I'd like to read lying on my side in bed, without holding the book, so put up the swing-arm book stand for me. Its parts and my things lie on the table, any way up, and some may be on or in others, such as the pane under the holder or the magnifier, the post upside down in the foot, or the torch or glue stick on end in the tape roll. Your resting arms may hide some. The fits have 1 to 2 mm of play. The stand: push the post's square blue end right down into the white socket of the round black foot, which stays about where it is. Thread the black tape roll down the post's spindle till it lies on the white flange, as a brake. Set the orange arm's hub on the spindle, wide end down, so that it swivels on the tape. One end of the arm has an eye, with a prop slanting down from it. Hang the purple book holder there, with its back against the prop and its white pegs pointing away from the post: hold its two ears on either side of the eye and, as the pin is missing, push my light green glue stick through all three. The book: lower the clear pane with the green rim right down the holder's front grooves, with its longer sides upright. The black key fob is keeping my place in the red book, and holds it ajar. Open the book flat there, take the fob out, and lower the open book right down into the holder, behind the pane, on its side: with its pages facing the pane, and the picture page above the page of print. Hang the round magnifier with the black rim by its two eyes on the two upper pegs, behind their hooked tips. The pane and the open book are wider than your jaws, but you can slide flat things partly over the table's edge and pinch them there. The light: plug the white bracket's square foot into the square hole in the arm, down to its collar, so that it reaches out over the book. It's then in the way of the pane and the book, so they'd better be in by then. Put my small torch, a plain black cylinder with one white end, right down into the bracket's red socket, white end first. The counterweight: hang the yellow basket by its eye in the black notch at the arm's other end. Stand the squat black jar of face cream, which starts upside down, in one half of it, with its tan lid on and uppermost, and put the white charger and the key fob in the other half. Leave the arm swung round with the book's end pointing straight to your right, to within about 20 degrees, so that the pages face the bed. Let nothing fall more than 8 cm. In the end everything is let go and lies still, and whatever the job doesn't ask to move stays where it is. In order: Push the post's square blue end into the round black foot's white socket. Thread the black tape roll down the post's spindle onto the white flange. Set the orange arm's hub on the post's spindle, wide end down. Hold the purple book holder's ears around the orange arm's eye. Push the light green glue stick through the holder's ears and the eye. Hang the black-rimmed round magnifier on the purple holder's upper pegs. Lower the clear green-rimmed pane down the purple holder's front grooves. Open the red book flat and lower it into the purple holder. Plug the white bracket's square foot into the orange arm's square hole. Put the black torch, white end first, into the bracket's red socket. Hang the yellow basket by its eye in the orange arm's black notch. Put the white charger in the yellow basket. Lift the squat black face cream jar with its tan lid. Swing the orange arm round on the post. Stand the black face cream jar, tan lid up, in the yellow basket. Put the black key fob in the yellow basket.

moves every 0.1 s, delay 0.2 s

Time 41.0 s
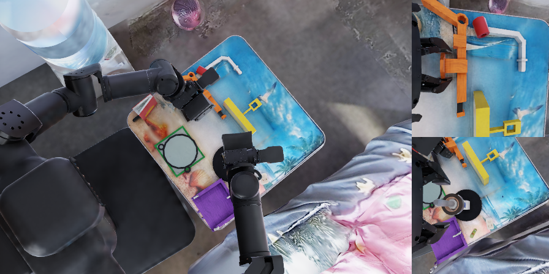C583 R525829271501600502513502401076e522745187 L494871332524596514561496421050e408782316

L500491500
L500491499
L498489499
L500486500
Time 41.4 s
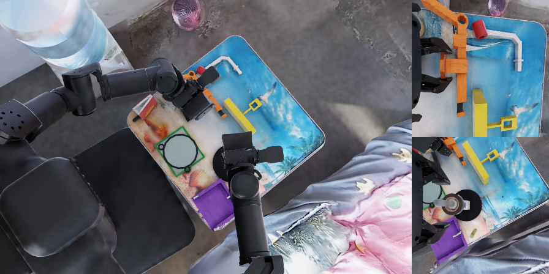C583 R525829271501600502513502401076e522745187 L494867332523596514561497421050e408782317

L500492500
L499498499
L498501499
hold
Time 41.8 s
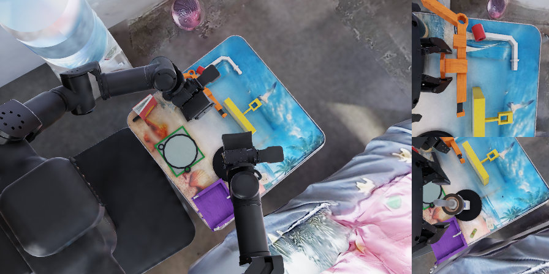C583 R525829271501600502513502401076e522745187 L494863332524596514561496421050e406782317

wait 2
R497495502502498501500 L497495497501502499490
R494489503504496502500 L496490495501504497490
R494486503505495503500 L497488493501506495490
R495486503505495502500 L497487492502506495490
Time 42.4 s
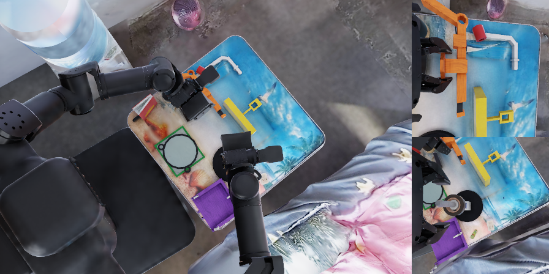C583 R523827271500600505516505401076e522744186 L493861331526596514559496419050e404783318

R495486503504495502500 L496487491502506496490
R496490502503496502500 L497491493501504497490
R497491502503497502493 L498491495501504497490
R496490502504496502493 L497489493501505496490
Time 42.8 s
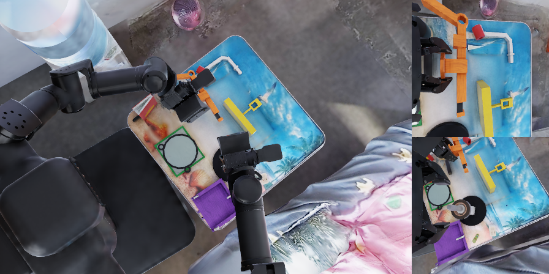C583 R521822273495599511523511403075e523742183 L492856328533593514552495415050e397784319

R495488503505495502495e499503492 L497488492502506496490
R495488503504495502500e498504493 L496488491502506496490
R493490502504495503500 L496488491502506496490
R495493501503497502500 L497492494501504497490
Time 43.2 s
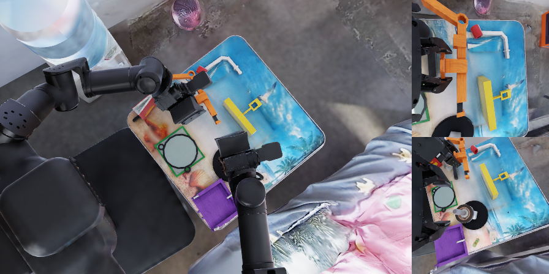C583 R519818274492598516528517406070e523742182 L491852326538591514546494412050e393784321

R496493501503497502500 L497492493501504497490
R494491502504496502500 L496490493501505496490
R495490502504495502500 L496488492501506496490
R495489502504495502500 L497487492502506496490
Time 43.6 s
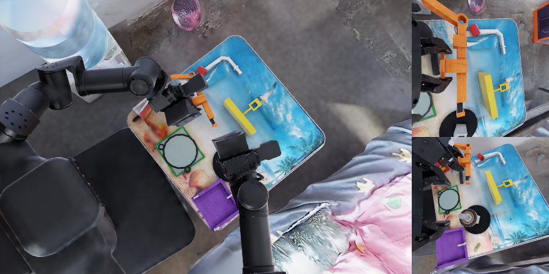C583 R515814275487597521534524409070e523742180 L489847323544589512539493408050e387784322

R496489503504496502500e498504496 L497487491502506496490
R498492502503497502500e498506496 L497492493501504497490
R496494501503497502492 L497492493501504497490
R495494501504496502492 L496490493502505496490
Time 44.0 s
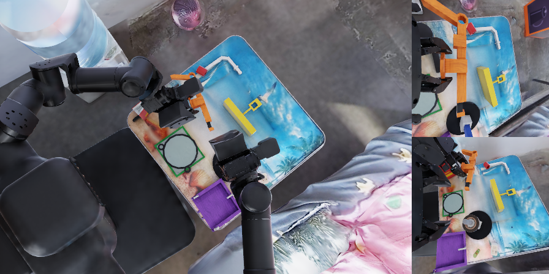C583 R513810276483595524538529412070e523742179 L488843321549586511533493406050e383783324

R494492502504495502495 L496488492502506496490
R495492502504495503500 L496488491501506496490
R495491503504496503500 L496487491501505496490
R498493502503497501500 L497491493501504497490
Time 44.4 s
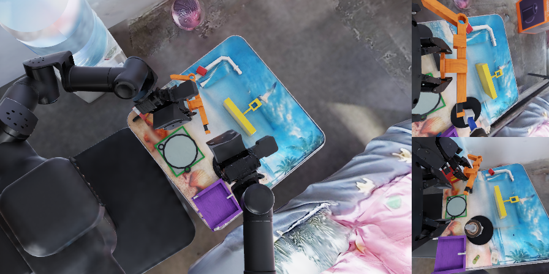C583 R510808277477593528543536417062e522742178 L487838319555583509526494404050e379782326

R498493502503497501500 L498491493501504497490
R496492502504496502500e499505499 L497490493502505496490
R496491502504496502500e498506499 L496488491502506496490
R495493502504495503500 L495488491502506496490
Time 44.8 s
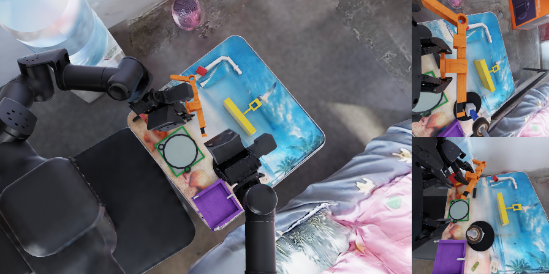C583 R508804278473591532547541422062e522742178 L486834316559580508520495402050e375780327

R494493503504495503500 L496487492501506495490
R497495502503497502500 L497492493501504497490
R496495502503497501492 L497492493501504497490e493500499
R495494502504496502492 L496490492501505497490
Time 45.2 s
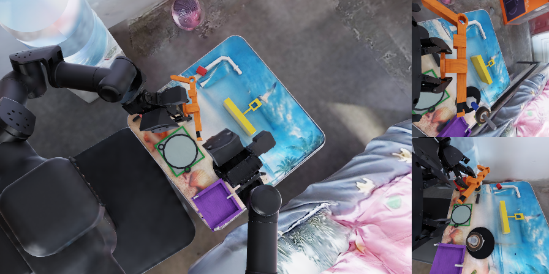C583 R506801279468588535550547427062e522743178 L484829314564577505513496401050e371778329

R495493503504495502494 L495487493502505496490
R496493503504495502500 L497486493502505495490
R495493503504495502500 L496487492501506496490
R497495502503497501500 L497491494501504497490
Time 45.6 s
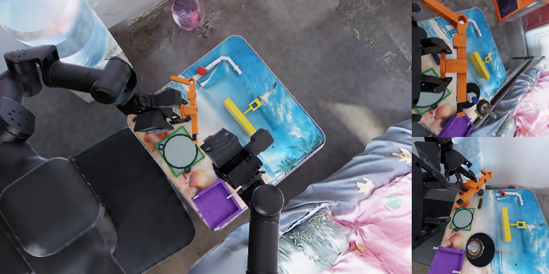C583 R502798280462584538554553435055e522743179 L483824311569573501504498400050e367776330

R497495503503497501500 L497491494502504497490
R496494503504496502500 L496490492501505496490
R495494503504495503500 L496488491501505496490
R495494503504495502500 L496488491502505496490
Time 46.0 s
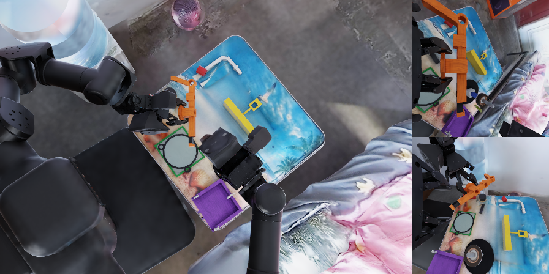C583 R500796281458582539555558440055e522743180 L482820309572569499499499400050e364774331

R495494503504496502500 L496487491502506496490
R497495502503497501500 L496492493501505497490
R498496502503497501495 L497491493501504497490
R495496503504496502495 L496490492501505497490
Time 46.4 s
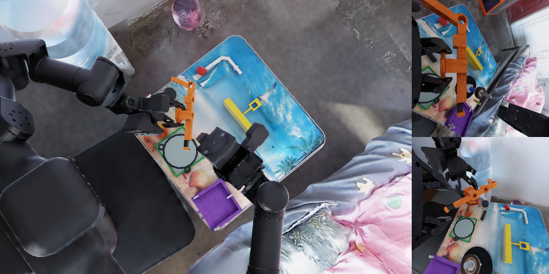C583 R498793282453578541557562447055e522744182 L480815306575566495492502400050e361771333

R495495503504495503500 L496487491501506496490
R494496502504495503500 L495488492501505496490
R495495503504495502500 L495488491501505496490
R496497502503497501500 L497492493501504497490
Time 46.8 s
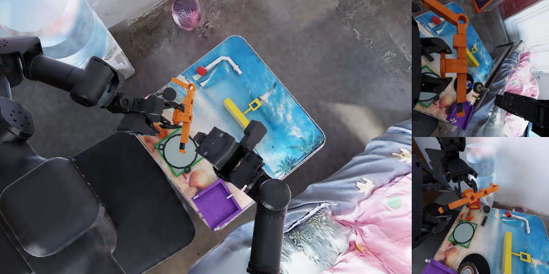C583 R495791284447574542558568455050e522744184 L479811304578562491485504401050e358768335

R497497502503497502500 L497491494502504497490
R495497502503496502500 L496489493502505496490
R495497503504495502500 L496487491501506496490
R494496503504495503500 L495488491501506496490
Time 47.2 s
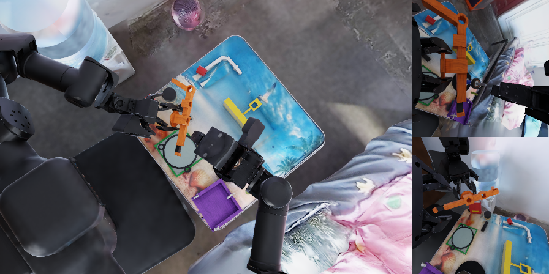C583 R493789285442569542559572463050e522745186 L478806301581557487479508403050e355764336

R495496503504496503500 L496488492502506496490
R496498502503497502500 L496492493501504497490e494497499
R496499501502497501500 L497492493501504497490e494498499
R496499501503497501500 L497491494501504497490
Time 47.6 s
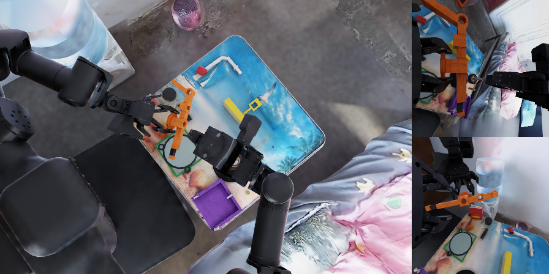C583 R491787286437565542558575470050e522746189 L476802299582554483473511404050e352761337

R496498502503497502500 L497490495501504497490
R497498502502497502500 L497492495501503498490
R497499502502497501500 L498493495501503498490
R498499502502498501500 L498493495501503497490
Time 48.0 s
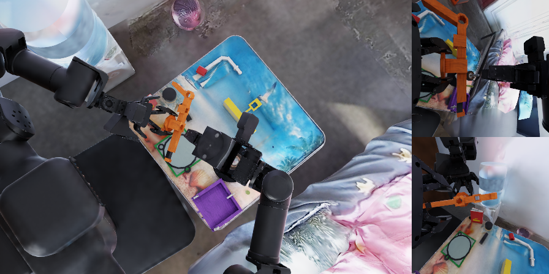C583 R488786286433562541558578476050e521748191 L475798296583551479468514406050e350759337

R498499501502498501500 L498493496500503498490
R498500501502498501500 L498495496500503499490
R498500501e502495501 L499494497501502498490
R498500501501499501500e502493501 L499494498
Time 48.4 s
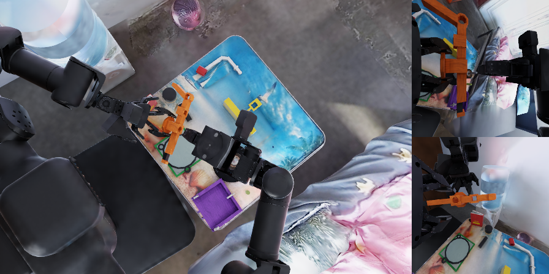C583 R487785287432560541558579480050e521748192 L474796295584549476465515407050e349757337

L499497498
R499500500501498500500
R498500500502497501500
R497499502503497502500
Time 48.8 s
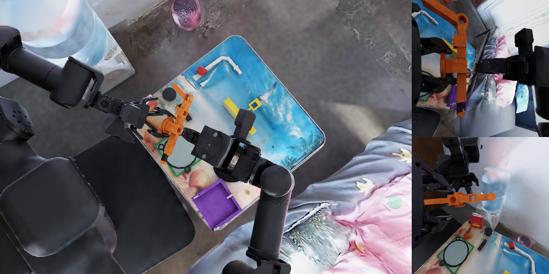C583 R486785287430559541557580483050e521747193 L474795295584548476465516408050e348756338

R497500502502497502500e501497504
R496500502502497502500e502494503
R498500501502497500500
R497499501502497501500
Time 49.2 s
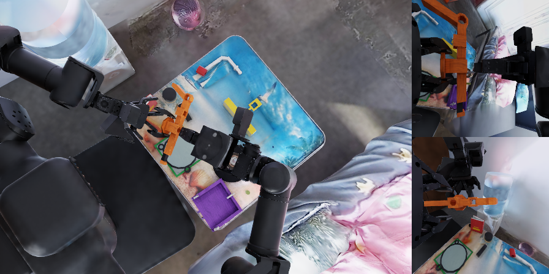C583 R484784288426555539555583489050e521747195 L474795295584548476465516408050e348756338

R496499502503497501500
R497500502502498501500
Re502494499
Re503493498
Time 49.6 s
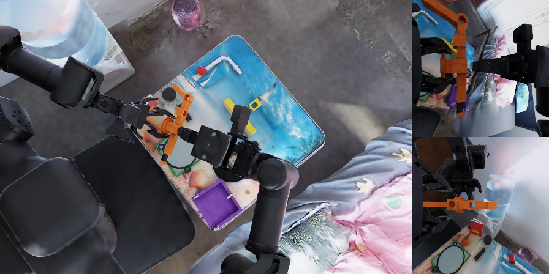C583 R483783289424552538555584494050e521747197 L474795295584548476465516408050e348756338

R503502498
R502502499
R501502499
R501501499
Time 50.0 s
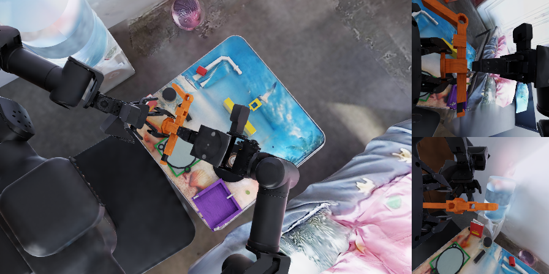C583 R483783289424552538554584494050e522746197 L474795295584548476465516408050e348756338

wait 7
R493506503
R487511506501500501500
R486510505
R488508504
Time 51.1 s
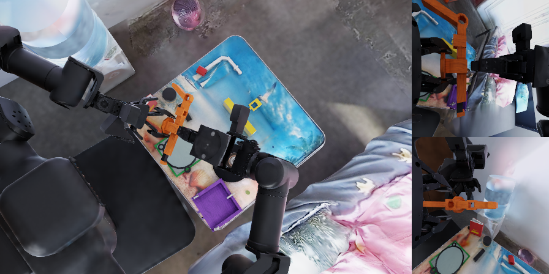C583 R481786290424552539554584494050e521747197 L474795295584548476465516408050e348756338

R490505505e501497501
R490505504e501495501
R495504502
R496502502
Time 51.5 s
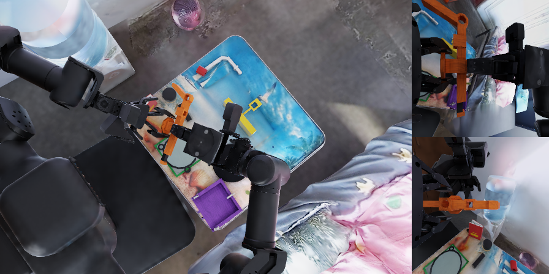C583 R477788292423551539553584494050e521748198 L474795295584548476465516408050e348756338

R494502503
R493503503
R492504503
R493503503
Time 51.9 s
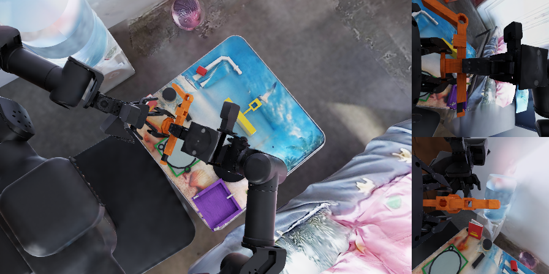C583 R476789292424552539554584494050e521748198 L474795295584548476465516408050e348756338

R495502501
R498500500e501496500
R499500500500500501460e502496500
R500499501500500500460
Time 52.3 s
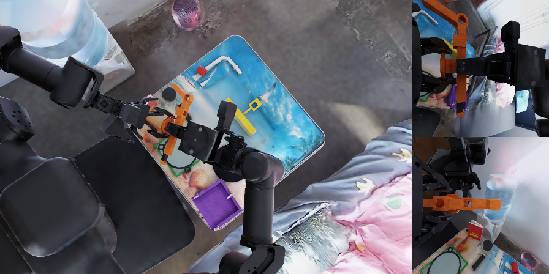C583 R474790293423551539553584494045e520748199 L474795295584548476465516408050e348756338

R500499501500500500461
R500499501500500500473
R500499501500500500473
R500499501500500500473
